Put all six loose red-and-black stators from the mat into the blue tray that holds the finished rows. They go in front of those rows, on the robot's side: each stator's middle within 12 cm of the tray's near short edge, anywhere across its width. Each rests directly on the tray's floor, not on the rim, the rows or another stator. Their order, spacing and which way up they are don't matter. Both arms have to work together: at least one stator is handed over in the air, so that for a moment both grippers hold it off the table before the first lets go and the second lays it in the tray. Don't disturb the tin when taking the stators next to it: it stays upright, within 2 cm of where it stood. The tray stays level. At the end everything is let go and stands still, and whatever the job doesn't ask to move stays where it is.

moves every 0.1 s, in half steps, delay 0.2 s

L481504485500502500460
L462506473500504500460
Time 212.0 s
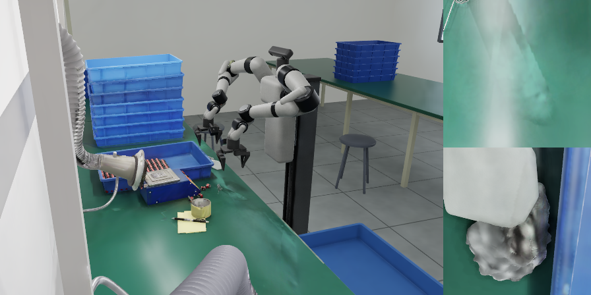C520 R483677744499600501406499465089e513589813 L513675659499600499594501535089e581589626

L428512447500506500460
L407518434502508498478
L392524423502508498494
L397532429502508498500
L416544450502508498500
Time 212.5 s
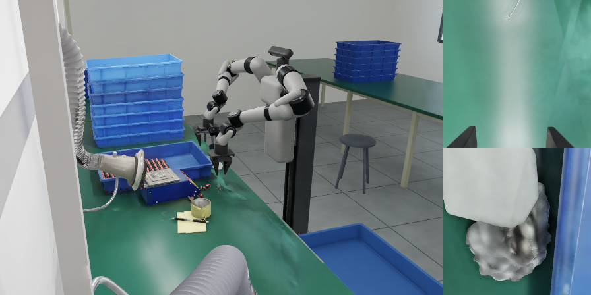C520 R483677744499600501406499465089e513589813 L495678643499600499595501532034e574593626

L437554464504508498500
L467554490504506498500
L492548503
L499524512
L498510506
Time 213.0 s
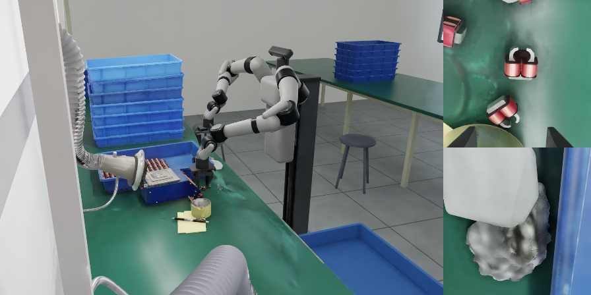C520 R483677744499600501406499465089e513589813 L481689633500600499596500529034e564603628

hold
hold
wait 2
L499516508
L499532512500504500500
L501544514
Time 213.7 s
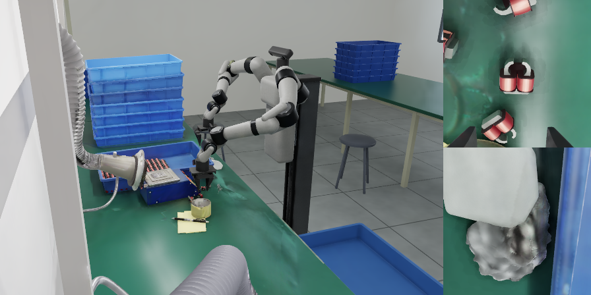C520 R483677744499600501406499465089e513589813 L481690634499600499596501528034e563605628

L505548512502504498500
L505540508
L504534506
L502526506
L502522506
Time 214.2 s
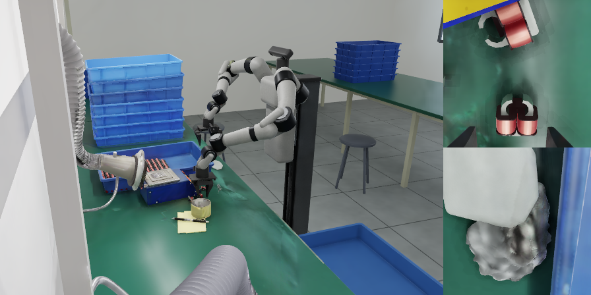C520 R483677744499600501406499465089e513589813 L481700635500600500597500526034e562610629

L502518504
L502516502
L500510502
hold
hold
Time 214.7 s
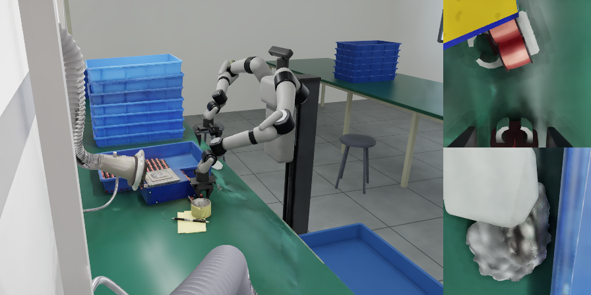C520 R483677744499600501406499465089e513589813 L481704636500600500597500526034e561612630

hold
hold
R494496478487504485460 L502500500500502500478
R489492457474508468460 L502502500500502500478
R480490441465510456466 L500502500500500500488
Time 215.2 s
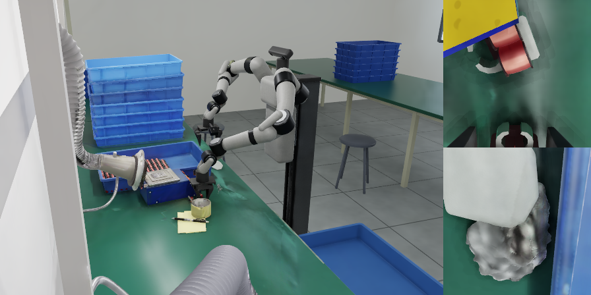C520 R483677742503600497406502466076e512590813 L481704636500600500597500525024e561612630

R490496439460510449487 L500502500500500500492
R491494428456510447500e475540482 L502492498500500500492
R489492429458510447500e472550476 L502484498500500500492
R487488427458510449500 L500468504
R485486423456510449500 L501454510502500502490
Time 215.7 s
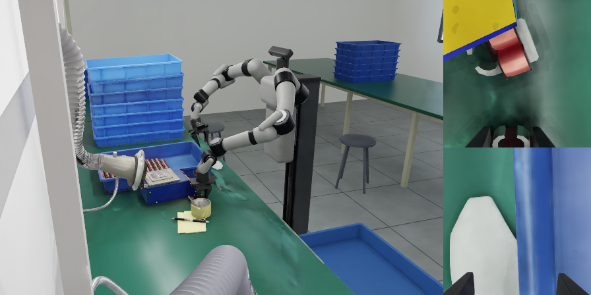C520 R477674727540584463409530471041e508598810 L481703636500600500597500525020e562611629

R491490424456510445500 L498440534519510519490
R491490424454510447500 L501436548534518534490
R495486422454510447500 L506440554539520541490
R497486422454510447500 L514454559539518539490
R507486421454508449500 L511460571541520539490
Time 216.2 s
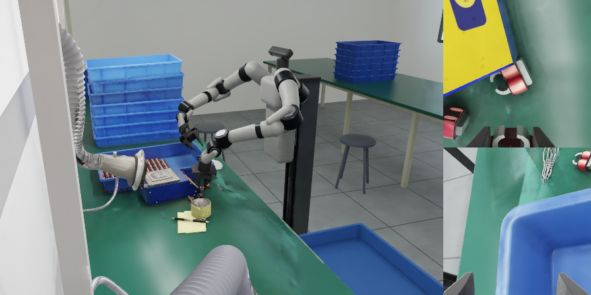C520 R472670708563535431427557462041e503618799 L480688648477594524597520514020e572606626

R514486421454508449500 L507460576543522541490
R522490438472504470500 L507458576543522541490
R523496456489502491500 L509460576543522541490
R513494479 L505460578541522541490
R501496492 L505460576541520541490
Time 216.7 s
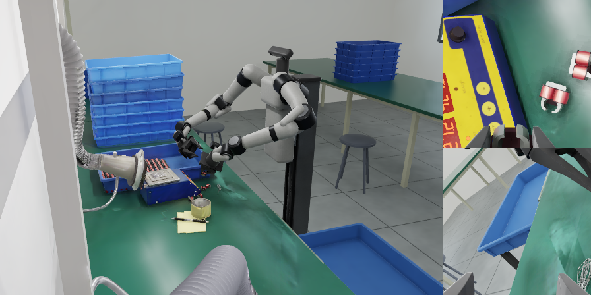C520 R476669694565501424442565451041e502631790 L481678666456569558587548508020e580608624

L503462574541520539490
Re494488498 L503462574541520537490
Re494488498 L500472556530516528490
L501480542521512521490
R496498500 L497488518511504511490
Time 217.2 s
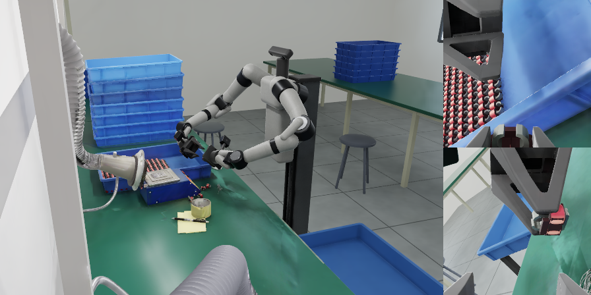C520 R477668693565500424442565450041e502631790 L482669683453529583570570515020e580618626

L498494506
hold
hold
hold
hold
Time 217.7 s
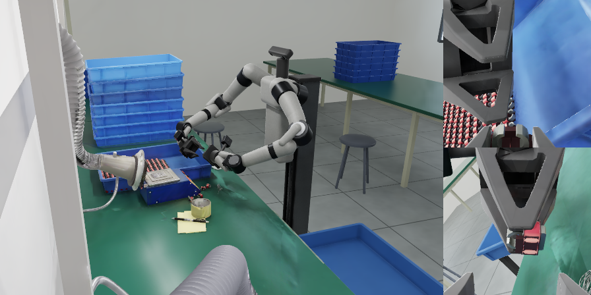C520 R476668693565501424441564451041e502631790 L482668685453523585567573517020e579623627

hold
hold
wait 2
R509502487
R518502473
R524500466
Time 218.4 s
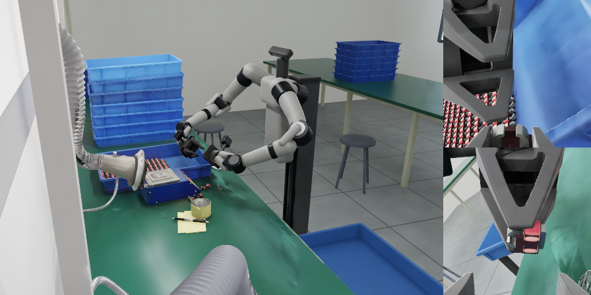C520 R476668692564501423441564452041e502631789 L482668685453523585566573517020e579623627

R528496464
R524498470
R523500478
R521500483
R519500485
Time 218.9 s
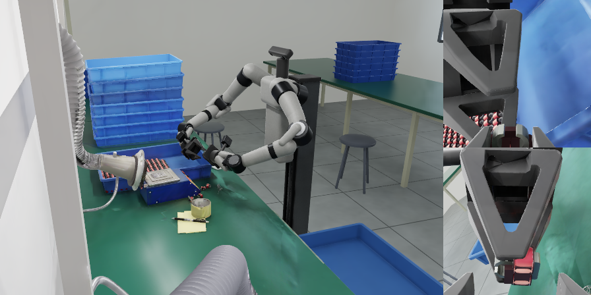C520 R480668686564502423440563451041e502632788 L482668685453523585566573517020e579623627

R513500491
R510502495
R508502497
R506502498
R506502498
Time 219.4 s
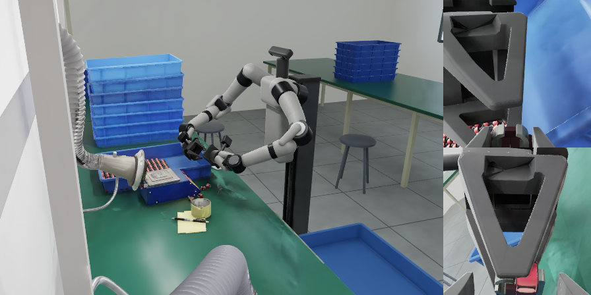C520 R481668684564502423440563451041e502632788 L482668685453523585566573517020e579623627

R506502498
R504502500
hold
hold
hold
hold
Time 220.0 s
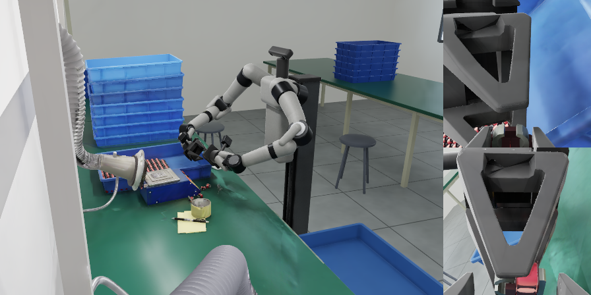C520 R482668684564501423441564451041e502633787 L482668685453523585566573517020e579623627

R502498500500500500473
R504496500500500500473
R504496500500500500485
R504496500500498498493
R504496500500498498493 L498502498
R502496498500500498493
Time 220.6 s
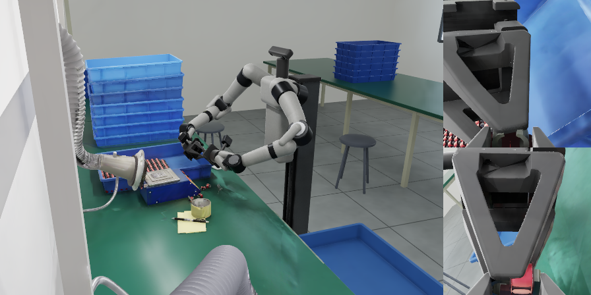C520 R482668684564502423440564452022e502632788 L482667686453523585566573517020e579623627

R502496498
R502496498
hold
hold
hold
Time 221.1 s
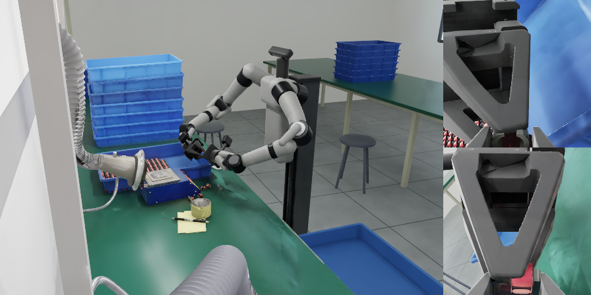C520 R482668684564502423441565452022e502632788 L482667686453523585566573517020e579623627

R502498500 L500502498498500498516
L500502498498500498516
L502502500500500500512
R496506504 L504498502
R485508519 L508496493
R474508532 L511494487
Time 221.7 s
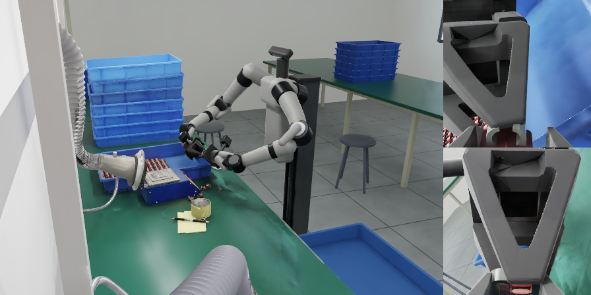C520 R483667683564500423441564451022e502631788 L481668685452523585566573517033e579622627

R460514553517494519490 L514494469498502498500
R451520568535490540490 L515494457
R445516574542486549490 L505504423486498479500
R451518574544484549490 L495514402475496460500
R461528575545484547490 L476522383464494450500
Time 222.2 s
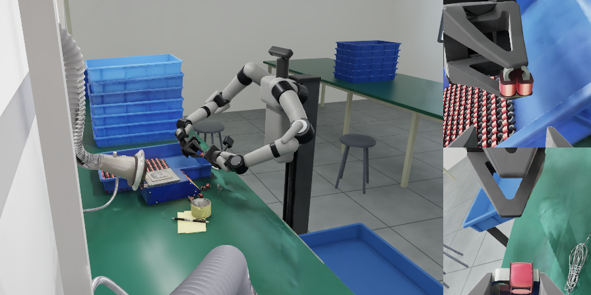C520 R475671696566527430432561459022e500624791 L485668677455528585571569515033e579618626

R463528577545484547490 L462528382464494450500
R457528577544486549490 L456536389464494448500
R453526573544486549490 L451534401466496448500
R455528573544486549490 L447534405468496448500
R455526575544486549490 L445534408468494450500
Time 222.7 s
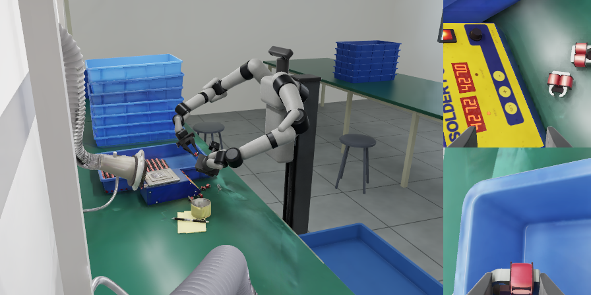C520 R468680714556573460417546468022e498609794 L478678647475570567595531503033e570611626

R453524575544486549490 L454546439475496460500
R451522574544486551490 L462554469482500469500
R453526571542486551490 L474548504493502484500
R455526567542486549490 L490538525
R456534563544486549490 L496518522
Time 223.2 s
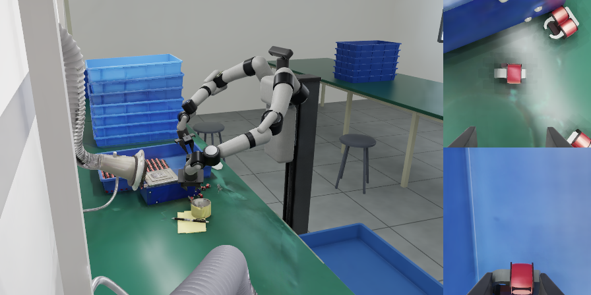C520 R458689735519598503407520469022e498600793 L468689631498587550600500504033e550615635

R460538555542484549490 L500510506e490492507
R470538530529484536490 L500504500e490488505
R475536520520490527490
R479526510511496515490 L490492507
R490522501502498506490 L492494507
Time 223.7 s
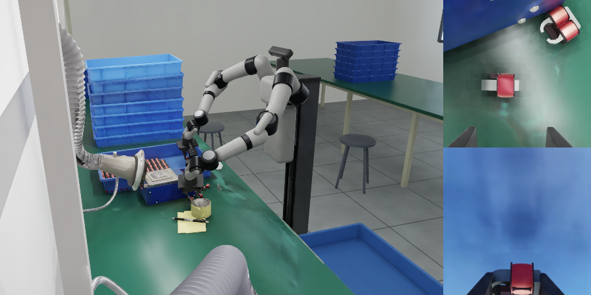C520 R452698746489595531407502462022e497600789 L469693631500587549600498504033e547615637

R494512500 L496498504
R492504501
R490498499
R490498499
R490498501
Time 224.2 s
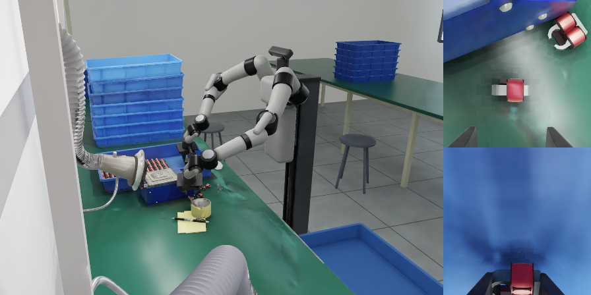C520 R452701746488594532408501462022e497602787 L468692632498587550600500503033e547615637

R490498499
R492498501
R496498498
R496498498
R498498498
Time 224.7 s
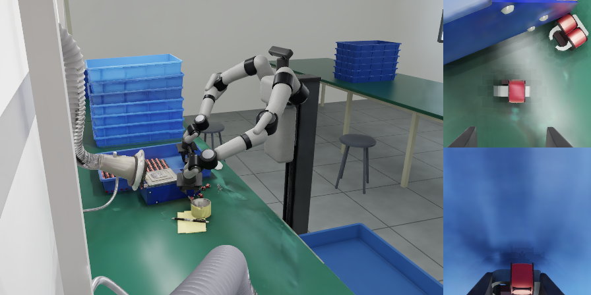C520 R451701746487594532408500461022e497602787 L468692632498587550600500503033e547615637

hold
hold
hold
R500500498500500500514 L499514508
R500500498500500500512 L499528516
R500500500500500500509 L500536522
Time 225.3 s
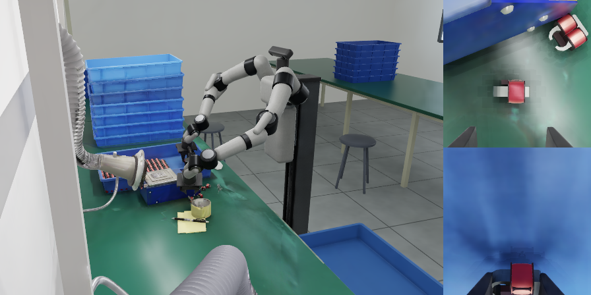C520 R451701746487594532408500461024e497602787 L468692633498587550600500504033e546616637

R500500502 L505542520
R502492498 L507540516
R502484494 L507532514
R502468496 L505524510
R500454502 L504520506
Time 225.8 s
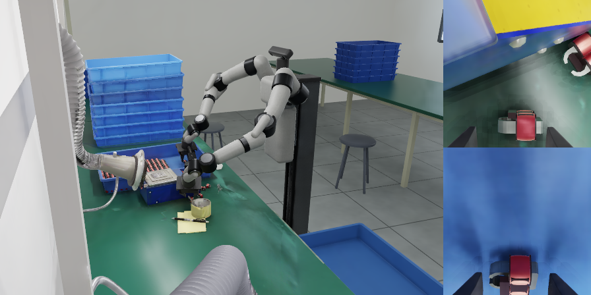C520 R452701745486594531408500461032e497601789 L467698638498586550600501503033e545618639

R491438537483502491500 L504518506
R485432565465504482500 L504516504
R464432613455506481500 L504512500e492498507
R459440633450508479500 L504508498e492496505
R469452632448506476500 L504504498
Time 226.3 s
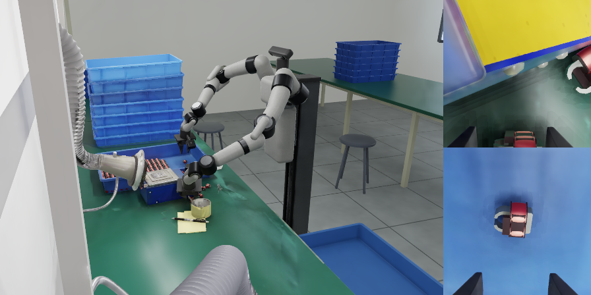C520 R447685752494599509409499458032e503593800 L467702639498586550600501503033e545620640

R473462630450506473500 L498496498
R479468606458504477500
R488476585467504480500 L502502496
R497488548477500484500
R498494532483500487500
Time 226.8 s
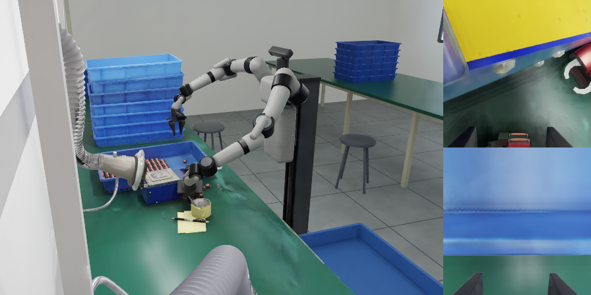C520 R439673779511594468408497462032e513587814 L468703639498587550600500503033e544620641

R503498510491498493500
R506502498
R508502495
R506502496
R506502496
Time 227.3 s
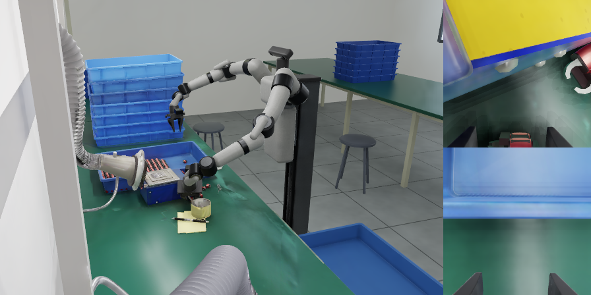C520 R438672784514591462407499462032e512590814 L468702639498587550600500503033e544620641

R506502496
R504502500
hold
hold
hold
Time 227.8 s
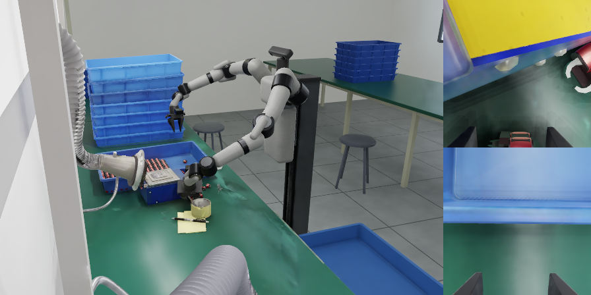C520 R438672783515591462408499461032e512590814 L468702639498587550600500503033e544620641

L500500500500500500480
L500500502500500500480
L500500502500500500488
L500500500500500500492
L502494496500500500492
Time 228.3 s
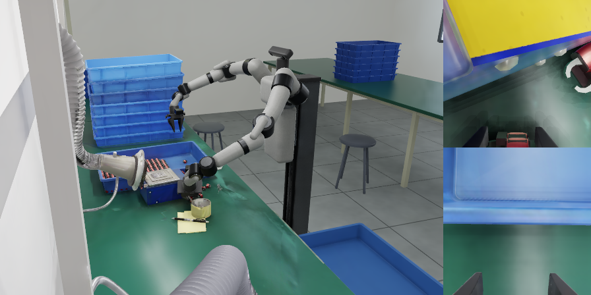C520 R438672783515591462408499461032e512590814 L468702639498587550600500503022e544619640

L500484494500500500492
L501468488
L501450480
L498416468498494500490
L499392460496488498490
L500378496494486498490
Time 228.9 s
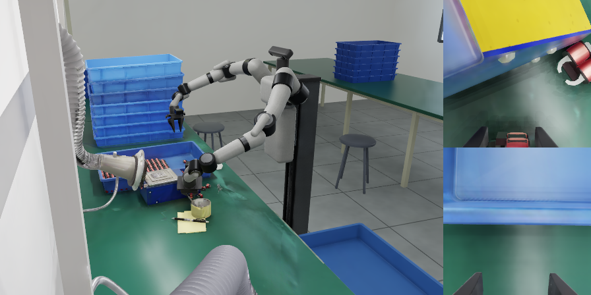C520 R438672783516591462408499461032e512590814 L468694637498586551600500504022e547613637

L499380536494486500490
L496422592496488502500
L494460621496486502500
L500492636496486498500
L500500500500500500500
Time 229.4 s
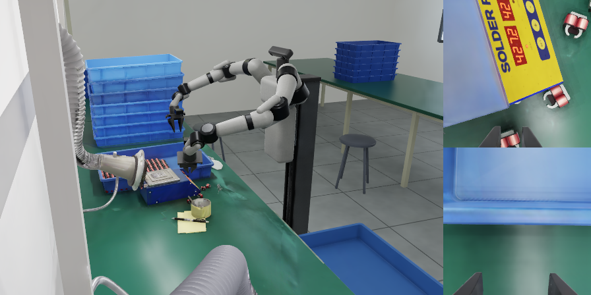C520 R438672783516591462408499461032e512590814 L467672651492588547599500516010e556598631

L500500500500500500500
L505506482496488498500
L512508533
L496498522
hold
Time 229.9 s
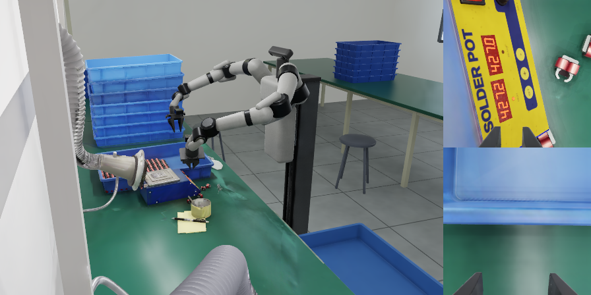C520 R438672783516591462408499461032e512590814 L467673659493588546598499518010e557596631

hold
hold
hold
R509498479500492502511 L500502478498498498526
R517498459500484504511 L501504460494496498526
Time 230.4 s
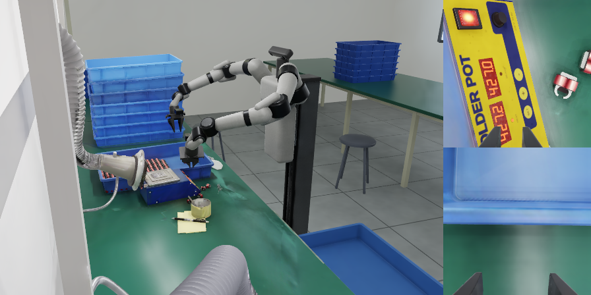C520 R438672783516591462408499461032e512590814 L467672659492588546598499518010e557596631

R533496422503470510507 L505510423490490497516
R537492399505462516500 L507516401488488497500
R540486379505454518500 L508530385486484497500
R540486379507454518500 L512548391486484495500
R543490373505452518500 L510566439489488493500
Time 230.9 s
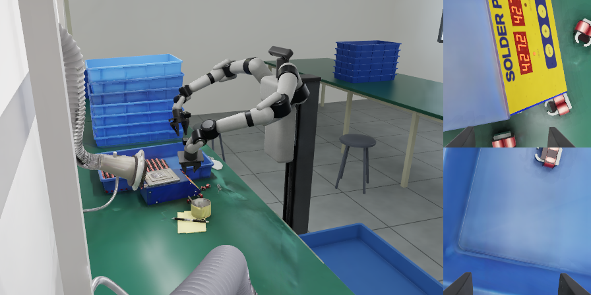C520 R448672764520593469422496438042e511589813 L466675639488592538596501527035e557597631

R545490369505452518500 L503572480494492494500
R545494371505452518500 L493558517
R547498368505452518500 L491542521
R549504370505452518500 L496518506
R549510370505450516500 L498506500
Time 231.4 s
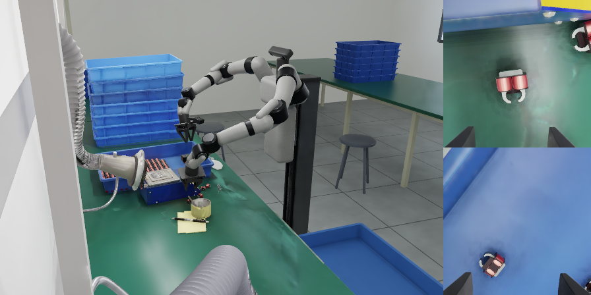C520 R460671732518597482456491411042e505591805 L467689632489594533595500532035e555602632

R549516370505450516500
R553518366505450516500
R555522368507450516500
R555522368505448516500
R553526372505450516500
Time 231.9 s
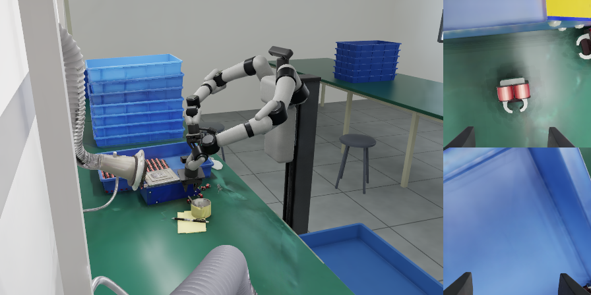C520 R473676701510599493497494400042e496601787 L467689632489594533595500533035e554604632

R553528374505452516500
R545542401503460512500
R535548423503468508500e504522412
R517548463502486504500e506514447
R505538482
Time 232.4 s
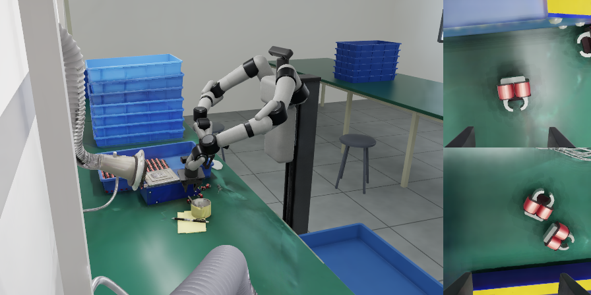C520 R484684675501600500535500406042e492610764 L467689632489594532594500533035e554604632

R499516490
R498508496
R500502496
R500500496
R500500496
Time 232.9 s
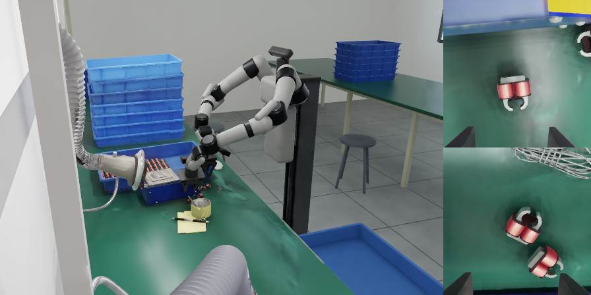C520 R484689674500600501536501407042e493612758 L467689632489594532594500533035e554604632

R498500496
hold
hold
R504514496497508508500 L500516504
R506528496493516517500 L499532508500496500500
R512538497493520521500 L499544516
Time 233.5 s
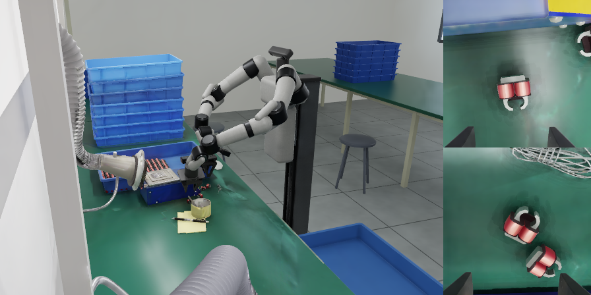C520 R483690673497600500534501406042e493613759 L467690632489594532594500533035e554605632

R504542502494524523500 L498546522500498500500
R498536502495516514500 L497536520
R500532500498508504500 L497530516
R494526498 L499524510
R496524498 L499520510
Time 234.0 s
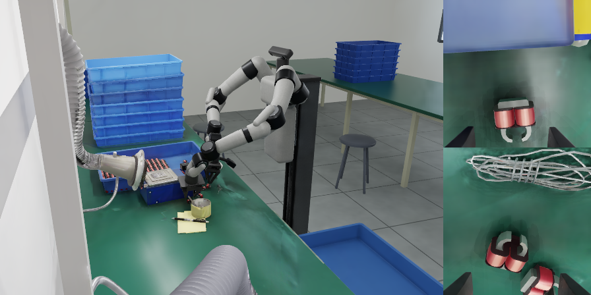C520 R485698673483598497522500402042e494617760 L467699634487594531593501536035e552609634

R502518498 L497514510
R500516498 L495510510
R498514500 L497506508
R500512500 L496502506
R500508500 L496498504
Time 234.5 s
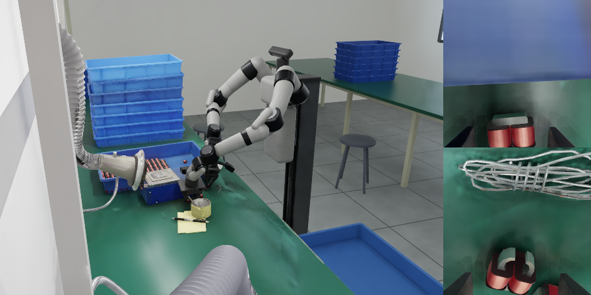C520 R484703672482598497520500402042e495619759 L467703635488594531593500536035e551611635

R502504500 L498498506
L498498506
L498500506
L500500504
L500498504
L500500504
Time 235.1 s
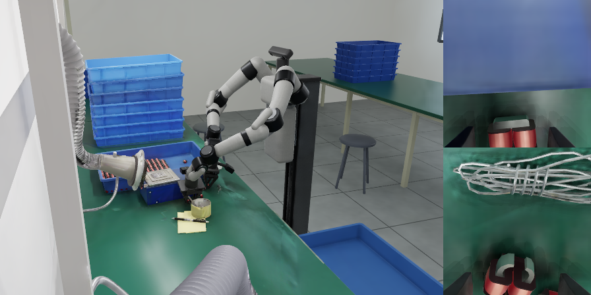C520 R484703672482598497520500402042e495619759 L466703635488594531593500536035e551611635

hold
R504502502500498500470
R506504502500500500470
R504504502500500500482
R500504504500500500494
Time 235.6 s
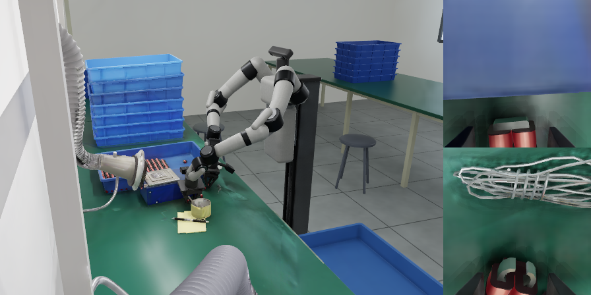C520 R485703672482598496521500402019e495620759 L466703635488594531593500536035e551611635

R500494504500500500493
R500484504500502500493
R502466504500502500493
R501452508500506500490
R490422527502522502490
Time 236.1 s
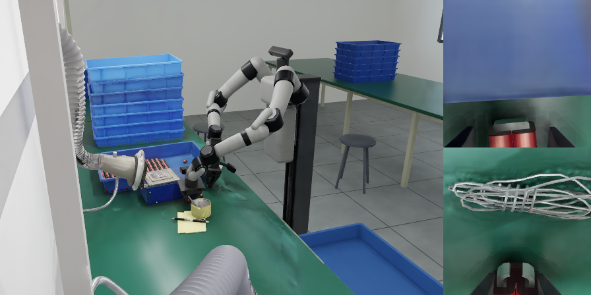C520 R487702672484599495522499403020e495618761 L466702635488594531593500536035e551611635

R483402545502538502490
R459396573500548502490
R441402596500552502490
R426430621504554502490e504418592
R425448630504554502490e514420589
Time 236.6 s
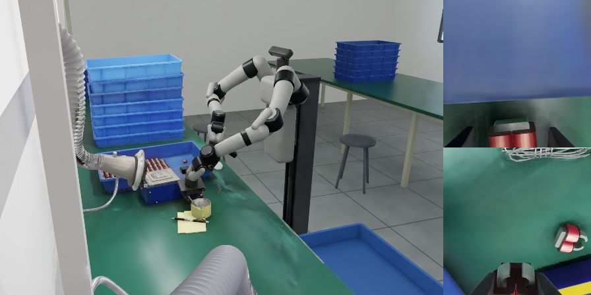C520 R484681683483599499495498400020e494609773 L466702636488594531593500536035e551611635

R425472632502554504490
R431494631500554502490
R433514631500554500490
R435524631500554498490
R435524627498554500490
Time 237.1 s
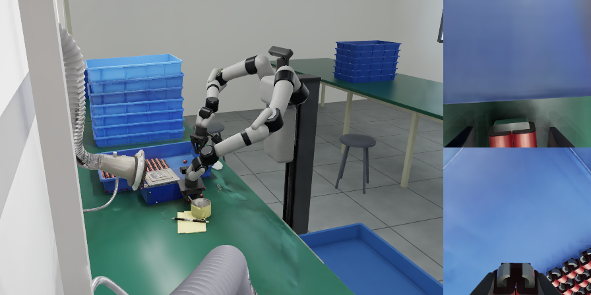C520 R466677718485598509448500414020e499597794 L466702636488594531593500536035e551611635

R433526627500554500490
R435536629500554500490
R437544627500554500490
R453562602500548500490
R463574579500544500490
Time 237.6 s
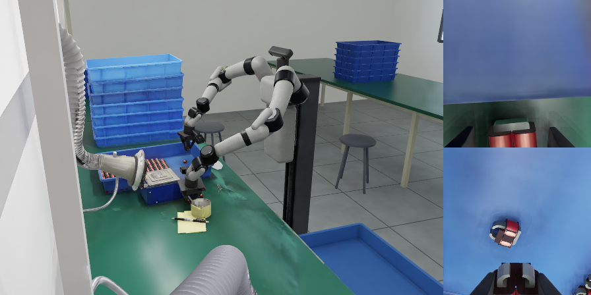C520 R453685745490598514420500440020e504598803 L466702636488594531593500536035e551611635

R485570539500530498490
R495556512498520498490
R496534496498510502490
R492520497498506502490
R492508501
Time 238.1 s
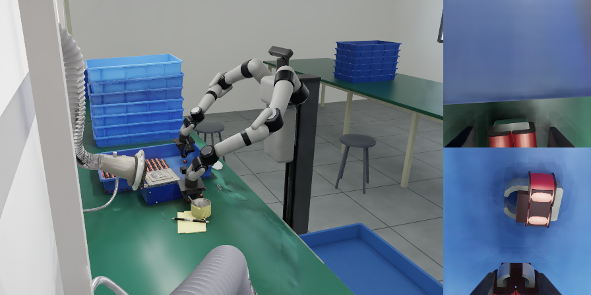C520 R449700756494598517408501460020e504605804 L466702636488594531593500536035e551611635

R492498501
R490492499
R490492499
R490492499
R490492499
R494494498
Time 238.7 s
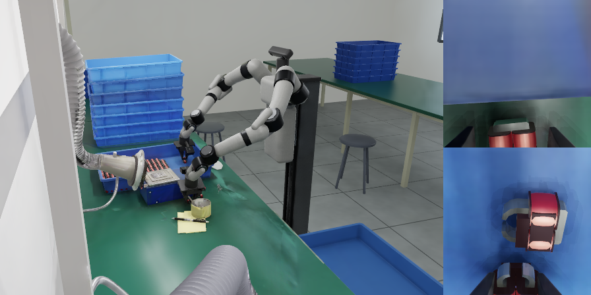C520 R449702756494598517408501461020e503607803 L466702636488594531593500536035e551611635

R496496500
R496498500
R498498500500500500514 L500500500500500500476
R498498500500500500512 L500500500500500500476
R500500502500500500509 L500500500500500500486
